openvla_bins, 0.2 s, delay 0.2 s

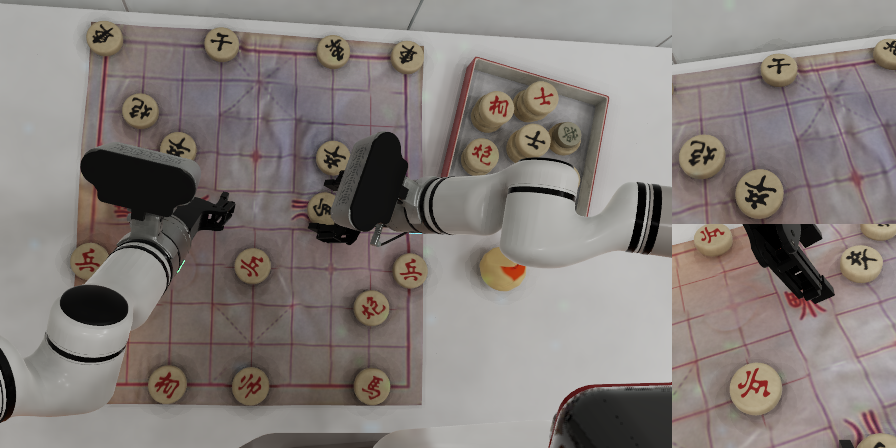R -10 -22 840, -57 -2 82, 33 -92 21, 53. L -167 -34 795, 2 -33 94, 96 26 7, 57. Camera 870, 11 -17 -98

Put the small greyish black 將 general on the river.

148 122 126 128 128 128 215 149 128 129 128 130 133 236
